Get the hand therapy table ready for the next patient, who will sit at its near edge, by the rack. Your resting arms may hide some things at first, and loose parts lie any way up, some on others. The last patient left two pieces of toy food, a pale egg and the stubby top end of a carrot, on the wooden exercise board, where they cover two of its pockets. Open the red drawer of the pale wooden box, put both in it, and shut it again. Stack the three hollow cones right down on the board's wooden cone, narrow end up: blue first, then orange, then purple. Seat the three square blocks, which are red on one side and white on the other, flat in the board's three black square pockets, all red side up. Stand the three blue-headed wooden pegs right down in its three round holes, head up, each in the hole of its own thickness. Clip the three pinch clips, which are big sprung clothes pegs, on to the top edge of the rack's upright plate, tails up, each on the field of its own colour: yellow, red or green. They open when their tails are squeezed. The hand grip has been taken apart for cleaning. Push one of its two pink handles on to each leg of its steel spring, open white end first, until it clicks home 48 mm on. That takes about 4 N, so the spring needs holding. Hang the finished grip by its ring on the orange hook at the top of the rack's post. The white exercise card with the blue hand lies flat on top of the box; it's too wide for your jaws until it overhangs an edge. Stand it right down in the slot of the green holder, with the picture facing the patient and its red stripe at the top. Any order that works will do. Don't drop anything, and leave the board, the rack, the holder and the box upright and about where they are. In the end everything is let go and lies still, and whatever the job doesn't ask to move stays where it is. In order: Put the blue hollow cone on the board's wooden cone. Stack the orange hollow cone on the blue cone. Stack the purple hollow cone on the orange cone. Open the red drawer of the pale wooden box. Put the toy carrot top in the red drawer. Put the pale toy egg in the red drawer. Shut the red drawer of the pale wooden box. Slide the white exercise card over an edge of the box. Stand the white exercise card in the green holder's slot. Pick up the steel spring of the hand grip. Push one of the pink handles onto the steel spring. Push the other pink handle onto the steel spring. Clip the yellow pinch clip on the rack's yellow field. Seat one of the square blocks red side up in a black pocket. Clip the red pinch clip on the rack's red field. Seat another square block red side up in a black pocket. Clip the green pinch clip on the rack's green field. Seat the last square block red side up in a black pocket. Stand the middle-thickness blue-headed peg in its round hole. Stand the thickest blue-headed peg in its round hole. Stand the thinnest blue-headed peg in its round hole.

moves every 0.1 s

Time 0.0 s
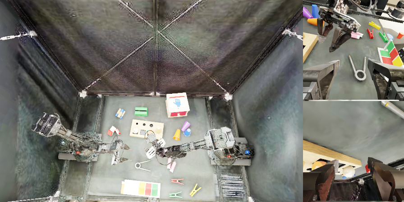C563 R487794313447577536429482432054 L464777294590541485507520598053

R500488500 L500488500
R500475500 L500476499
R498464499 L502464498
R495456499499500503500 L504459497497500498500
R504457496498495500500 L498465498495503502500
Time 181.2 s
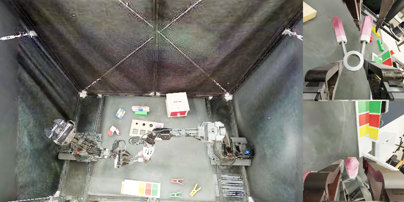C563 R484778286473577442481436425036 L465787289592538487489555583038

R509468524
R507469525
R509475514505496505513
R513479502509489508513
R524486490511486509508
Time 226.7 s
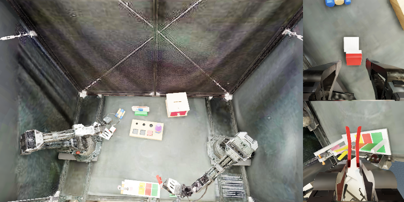C563 R506774250425566505557569457019 L418797339521595524419503559047

R478483497481515505490 L501500502
R478483497482515505490 L501500502
R478482496481515505490 L502499502
R478483496481515504490 L502498502
R479484497481515504490 L502498502
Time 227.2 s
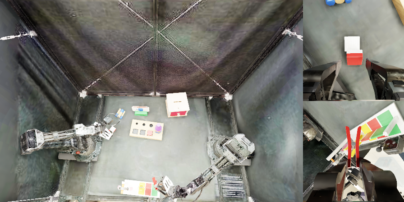C563 R498770249423563506541557429019 L417798339520595524419502559047

R479483497481515504490 L502498501
R481484498481515504490
R482485498481515504490
R482486499481515504490
R483486499481515504490
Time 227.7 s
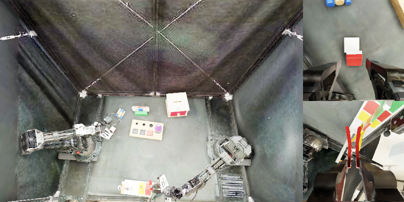C563 R491768248422562506522536409019 L418797339520595524419502559047

R485488499481515504490
R486488499481515504490
R488490500482514503490
R490492501482514502490
R492494501482515502490
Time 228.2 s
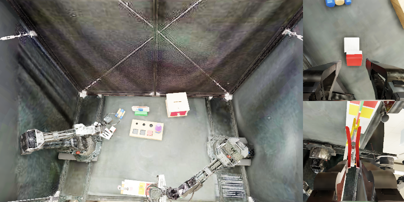C563 R488768247422563507500511401019 L418797339520595524419502559047

R495496501481515502490
R497498501487510502490
R498500502494504502490
R498500503498501502490
R500502503
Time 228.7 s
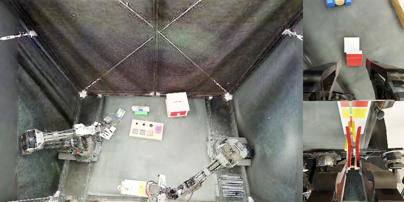C563 R487770247423563507490498401019 L418797339520595524419502559047

R500501503
R500501503
R500502503
R500500503
R499497502
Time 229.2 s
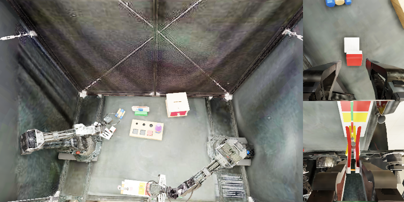C563 R488773248423563507490499401019 L418797339520595524419502559047

R499495502
R499493501
R499494502
R499494502
R499494502
R499495501
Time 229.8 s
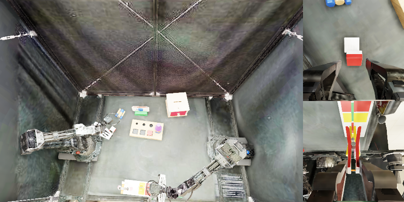C563 R488774248423563507489498401019 L418797339520595524419502559047

R499494501
R499494501
R500495499
R500497499
hold
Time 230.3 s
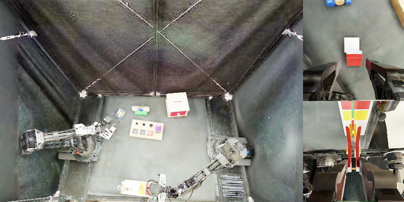C563 R488772248422562507489498401019 L418797339520595524419502559047

hold
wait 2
R500503499
R500507499
R499507500500500499490
R500511500
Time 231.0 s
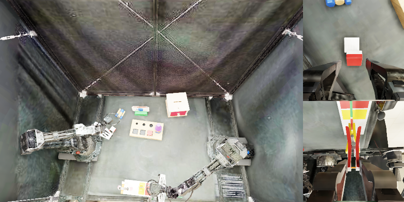C563 R487772248422562506489496401019 L418797339520595524419502559047

R500514500
R500516501502500497490
R500518502502500497490
R500517502502501497490
R500516502502501498490
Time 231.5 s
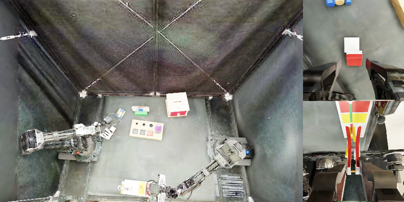C563 R487775248423563506489497401019 L418797339520595524419502559047

R500516501
R500516500502500498490
R501516501503500498490
R500517501502500497490
R500517501502500498490
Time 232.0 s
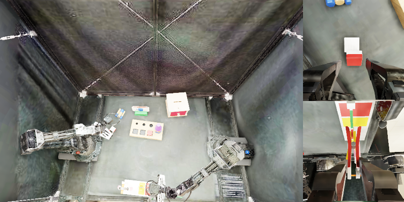C563 R487778248423564508489498401019 L418797339520595524419502559047

R500516500
R500512501
R500510501
R500509501
R501509501
R501510501
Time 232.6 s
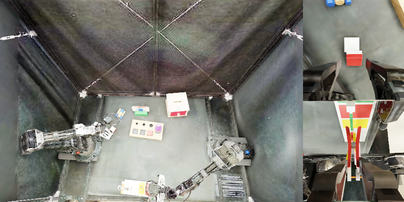C563 R487779248423564508489498401019 L418797339520595524419502559047

R501510501
R501508501
R501505500
R500502501
hold
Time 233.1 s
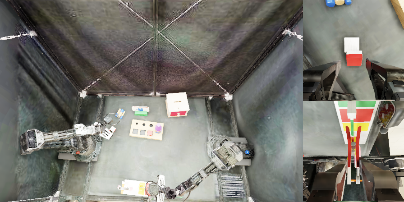C563 R487782248424565508489500401019 L418797339520595524419502559047

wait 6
L500503500499500501500
L500506500
L500505500
L499506500499500502500
L498508500499499503500
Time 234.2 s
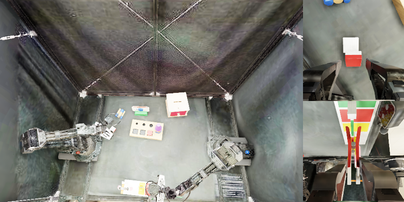C563 R487782248424565508489500401019 L418799339519596523419502559047

L498507501
L499507500499500502500
L499508500
L498506500499499502500
L497507500
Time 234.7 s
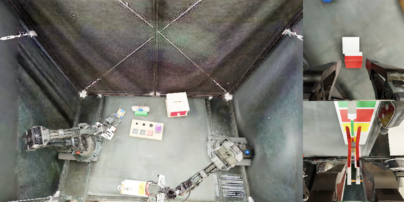C563 R487782248424565508489500401019 L418802339516596522419500559047

L497508500499499503500
L497507500
L498504500
L498502500
hold
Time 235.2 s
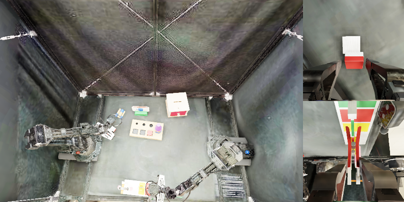C563 R487782248424565508489500401019 L418804339514597521419499559047

hold
hold
hold
hold
L498501499
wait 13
R500500500500500499528 L501500500500500500460
R500500500500500499528 L501500500500500500460
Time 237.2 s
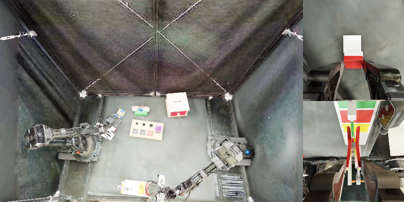C563 R487782248425565508488499401033 L418804339514597521419499558034

R499499500500499500522 L501500501500500500467
R499498500500499501505 L500500500500500500467
L500500500500500500467
hold
hold
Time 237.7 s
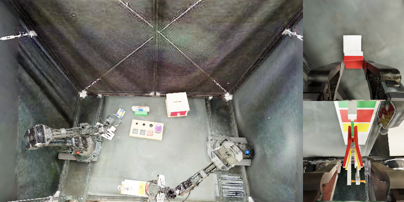C563 R487782248424565508489500401046 L418804339513597521419499558034

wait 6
R500493500 L500495500
R499486500 L500490500
R499476499 L502483501
R498466498 L504478502
R511469495499499497500 L507473501498495498490
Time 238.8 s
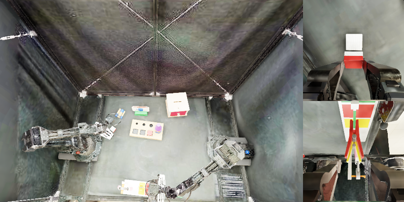C563 R488776248425566508489501401046 L417799339512597521418498557034

R524475491498497492500 L509468501495489496490
R533490488498497491500 L511472502494486495490
R539502483498496493500 L511478503494485495490
R539510483499496494500 L511483502494487496490
R539513485500496494500 L512485502494487496490
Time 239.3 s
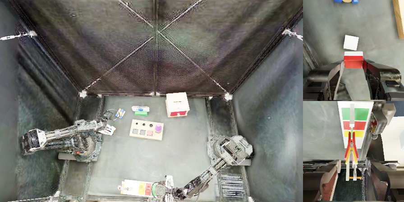C563 R501774245433574505493500400046 L420791339513598514409506541034

R539516487500497495500 L513485503494486496490
R537516487500497495500 L513486503495487496490
R538517487500497495500 L514487503495486496490
R538519488499497495500 L515487503495486496490
R536519489500497495500 L515488503495487496490
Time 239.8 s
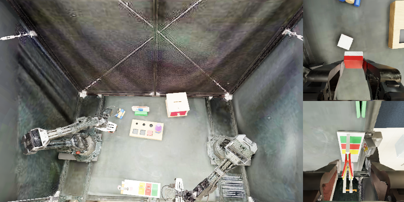C563 R517782241438579503495500400046 L424786339515599509403513520034

R536520489500496495500 L516488503495487496490
R537521489500497494500 L517488503494486496490
R536521489499497495500 L517489503494487496490
R533525491499496494500 L518489504495487496490
R531530493500495492500 L519489504494486496490
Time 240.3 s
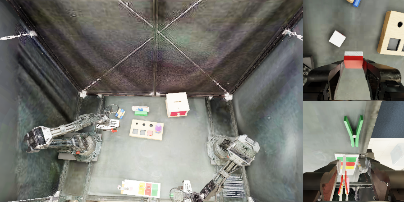C563 R531791238445583499499498400046 L430784339517598503402517499034

R528531495500496492500 L518489504495487496490
R520530498501497494500 L520490504494485495490
R514529500501498497500 L523490504493482495490
R509524501502498498500 L527490504492481494490
R508520501502498499500 L528490504492481494490
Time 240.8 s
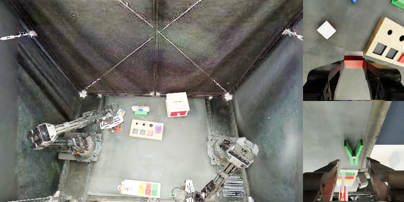C563 R536800238449586497500497400046 L439781339522598497406520471034

R506513499 L528491505492481494490
R506510499502498499500 L529492505492480494490
R505508498502498498500 L528494505492480494490
R505507498 L528494505493480494490
R505506498 L527496504493481494490
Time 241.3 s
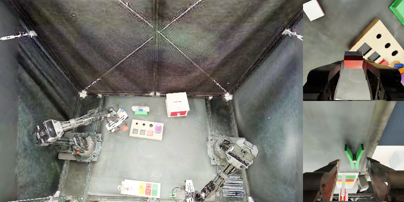C563 R537802238449586498501498400046 L449781340529595493422520441034

R504505498 L527496503492481493490
R502503499 L526498502492482494490
R501502499 L526498502492481494490
L525499502492481494490
L524500502492481493490
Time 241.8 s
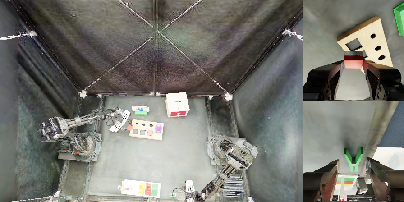C563 R538803238450587498502499400046 L458783341537592491445515418034

L522501502493482493490
L519503501492481494490
L515506500492481494490
L511510498491481495490
L507515498492483496490
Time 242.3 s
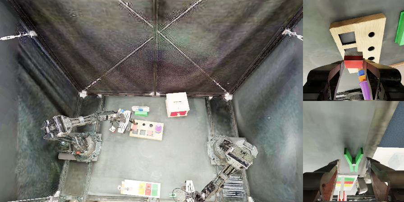C563 R538803238450587498502499400046 L465786342547588493472508404034

L504517497493486496490
L502517497494489497490
L500513497497493498490
L498511496498497499490
L497509496
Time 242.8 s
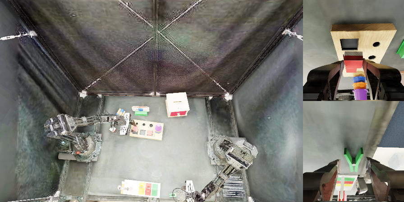C563 R538803238450587498502499400046 L466793342550586494485503401034

L497508497
L498506498
L498506498
L497507498
L497504498
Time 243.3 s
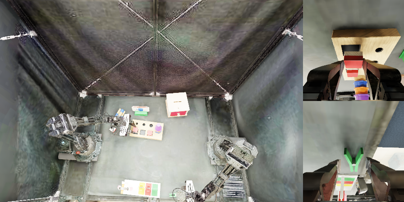C563 R538803238450587498502499400046 L465796341550586494484502401034

L498501498
hold
hold
hold
hold
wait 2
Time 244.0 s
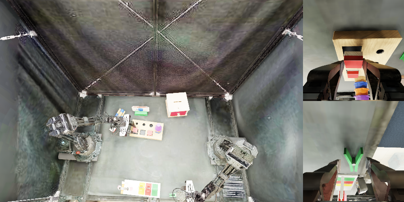C563 R538803238450587498502499400046 L465797341550586494485502401034

hold
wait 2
L501502500
L500505499500501500490
L500508498
L499509499
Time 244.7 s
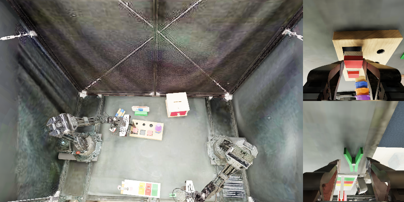C563 R538803238450587498502499400046 L465798341551586494484503401034

L500506499
L499505499
L499504499
L499504499
L499504499
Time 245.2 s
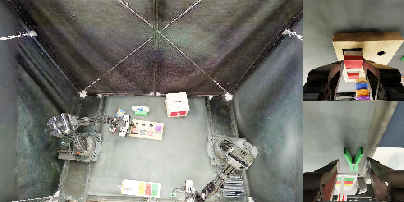C563 R538803238450587498502499400046 L465799341551586494484502401034

L500503499
hold
hold
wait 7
L500502500
L500504500500500501490
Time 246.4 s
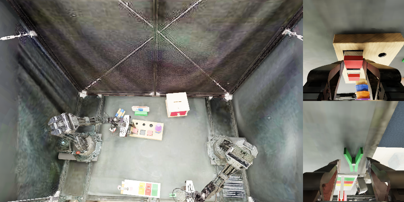C563 R538803238450587498502499400046 L465800341550586493484502401034

L500507499
L500506500500500501490
L500505500
L500502501
hold
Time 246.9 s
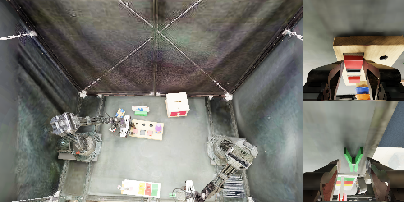C563 R538803238450587498502499400046 L465801340549587493484501401034

L500500500
hold
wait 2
R500502500
R501505500
R501507501
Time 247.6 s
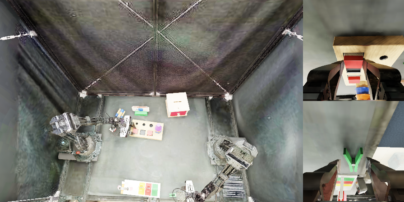C563 R537803238450586498502498400046 L465801340549587493484501401034

R501508501
R502510502502500499500
R502509502
R502508501
R501509501
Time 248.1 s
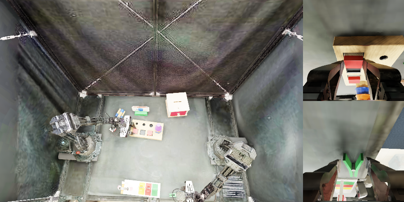C563 R538806238450587499502500400046 L465801340549587493484502401034

R501508500
R501505501
R501503501
R501502502
R501502502
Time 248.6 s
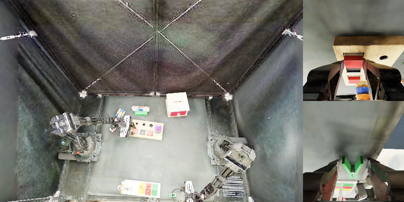C563 R538808238450587499502500400046 L465801340549587493484501401034

R501502502
R501502502
R501501502
R502501502
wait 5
R500500500
hold
hold
hold
R500500501500500500460 L500500500500500500514
R500500500500500500460 L500500501500500500514
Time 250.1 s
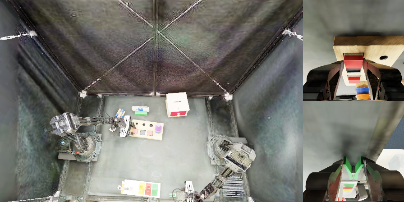C563 R538808238450587499502500400026 L465801340549587493484502401040

R500498500500500500468 L500501500500500500512
R499499500500499500482
R499499500500499500482
R499498500500499501482
R499498500
R499498500
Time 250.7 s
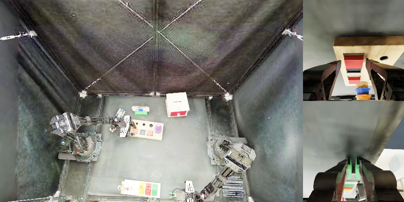C563 R538808238450587499503500400019 L465801340549587493484501401046

R499498499
R499498499
hold
R499494500 L499494500
R499489500 L499488500
R499482499 L500479501
R499478497 L503472502
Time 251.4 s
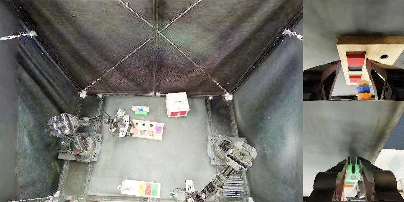C563 R539805239451587499503501400019 L463798339548588492484500401046

R496471497503497500490 L492467506501507498500
R494465496507493500490 L480465509502513498500
R493467495508490501490 L469474514502513498500
R493472494509489501490 L465483514501511498500
R494478494508490501490 L466491511500508499500
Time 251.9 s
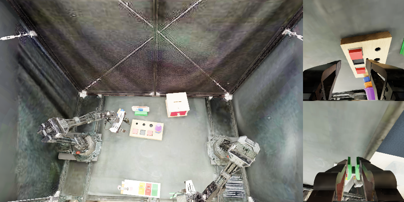C563 R537795240451587505516515402019 L453789342547587485466502406046

R493478494508490501490 L464497508500507500500
R492477494509489501490 L462500508500507500500
R493478494508490501490 L465502508500506500500
R492477494508490501490 L464504507500506500500
R491476494509489501490 L462507507500508500500
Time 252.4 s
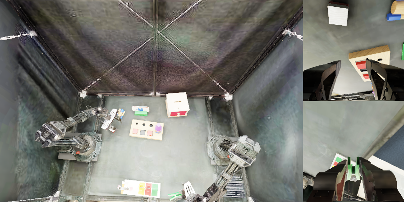C563 R535788241451586512531531410019 L437790345545587479454503411046

R492477494507490501490 L465506507500507500500
R491476494508489501490 L467514505499508501500
R489474495510487501490 L468522502499511501500
R491477494507490502490 L476520500499509501500
R490476494508489502490 L486519498499504501500
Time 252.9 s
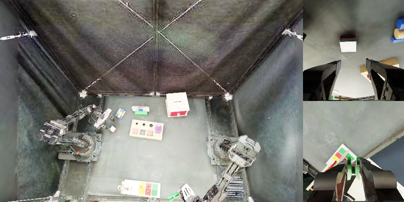C563 R532781241449584518546544423019 L424796347541587473441503419046

R487473495511487502490 L492520497
R485471495513485502490 L495517498
R484472496513484501490 L496512498
R484474497514484501490 L497507499
R483475498514485502490 L498503500
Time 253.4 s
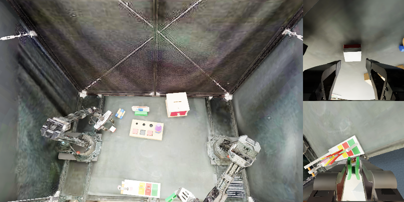C563 R527771242445580523563558448019 L423802346540587473440503420046

R482477499514485502490 L498502500
R481479499515485501490 L498501499
R480481500515485501490
R480482500514486501490
R479482501514486501490
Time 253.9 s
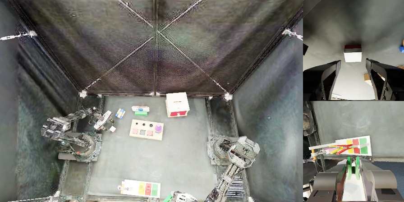C563 R521763242439574528572567482019 L422802346540587473440503420046

R479483501514486501490
R479485501514485501490
R479486501514485502490
R479488501514485502490
R479488501514485502490
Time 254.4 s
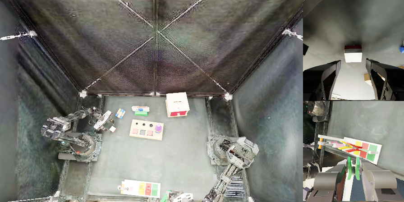C563 R515759243432567529573566516019 L422802346540587473440503420046

R479489501515485501490
R479491502515486501490
R480493501514486502490
R480493501514485502490
R481495501515484501490
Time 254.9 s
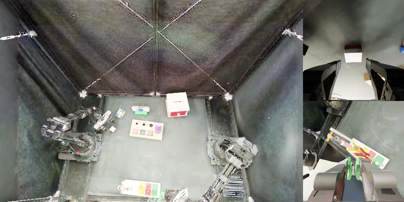C563 R508756244425560527565559549019 L422802346540587473440503420046

R483499503515485500490
R484501504515485500490
R484502503516485501490
R485503503516485501490
R486504503516485500490
